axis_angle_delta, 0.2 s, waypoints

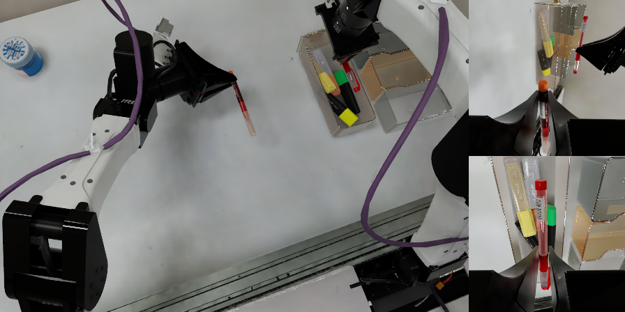R 421 -322 115, 25 -15 -96, -3 -99 15, 10. L 453 -93 110, 24 -89 -38, 2 -38 92, 10. Camera 142 4 753, 24 -9 -97, -34 -94 0

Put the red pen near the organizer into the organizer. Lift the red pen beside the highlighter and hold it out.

right position: 0.0 0.0 0.0; gripper: 0.0
left position: -0.9 -0.4 0.2; rotation: -0.63 -0.01 -0.78 3.2; gripper: 0.0
